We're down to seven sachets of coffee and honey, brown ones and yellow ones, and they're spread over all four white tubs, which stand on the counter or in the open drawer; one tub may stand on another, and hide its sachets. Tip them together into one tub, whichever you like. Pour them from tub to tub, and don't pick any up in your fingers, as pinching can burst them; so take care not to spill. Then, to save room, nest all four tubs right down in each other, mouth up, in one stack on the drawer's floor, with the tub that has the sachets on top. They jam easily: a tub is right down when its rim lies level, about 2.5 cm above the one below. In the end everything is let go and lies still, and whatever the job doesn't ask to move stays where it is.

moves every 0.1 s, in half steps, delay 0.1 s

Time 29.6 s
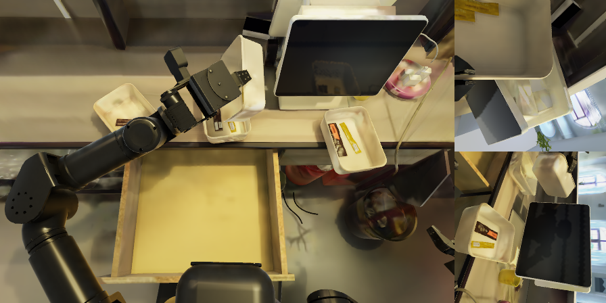C568 R635663284453528583587500549104e615698197 L518647368569527567543410492004e410648281

L498534522476488482496e517542508
L501520512487492489496e511526505
L501508506495496494496e504510502
L504502500
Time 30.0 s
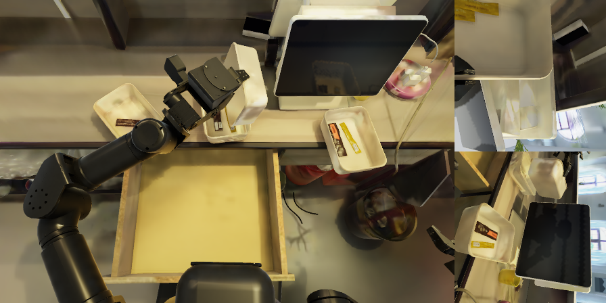C568 R635663284453528583587500549104e615698197 L517652372566529569535407505004e412655283

L504500498
L504502498
L504502498
L504502498
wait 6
L502502500500502496496e500506500
L506504497501506486496e498526496
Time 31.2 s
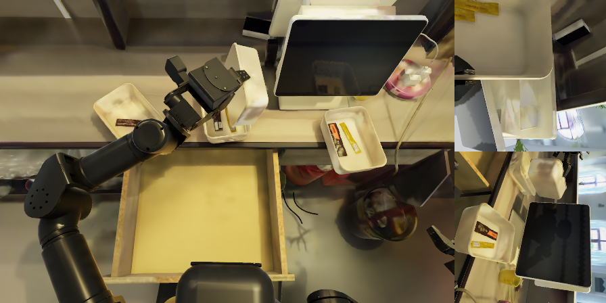C568 R635663284453528583587500549104e615698197 L518652371567528568534406505004e412656283

L506508495501508472496e493552493
L498510496502508460496e491576485
L483514496501506452496e488590475
L467514493503504447496e487598465
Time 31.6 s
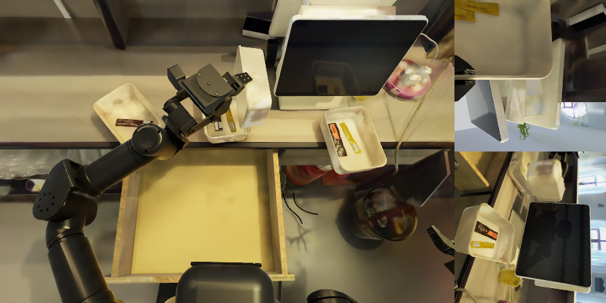C568 R635663284453528583587500549104e615698197 L520653370576510565512401501004e411667280

L445516495505500445496e486600455
L429520497505496445496e487594449
L419524498503492451496e487582445
L419524498502490460496e489568449
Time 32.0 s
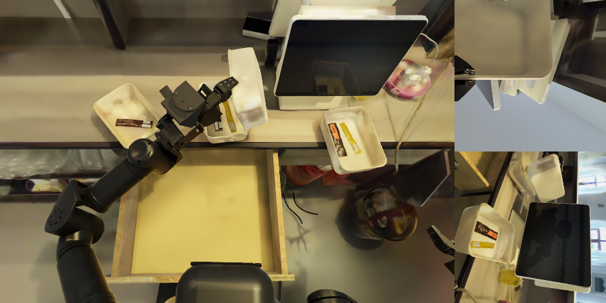C568 R635663284453528583587500549104e615698197 L507656369572475565470405497004e409687271

L431518497503490470496e490550457
L455512496502494482496e493528473
L480504498501498492496e497510488
L492498499
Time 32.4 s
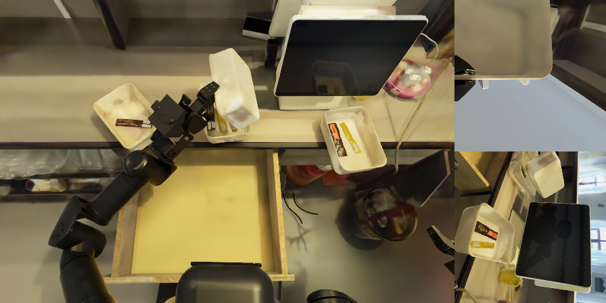C568 R635663284453528583587500549104e615698197 L498659368564464568457410494004e407694265

L496498500
L496498500
L496498500
L496498500
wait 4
L511492489505502506496e496494502
L544474456516512517496e491480509
L588458407531526531496e484460518
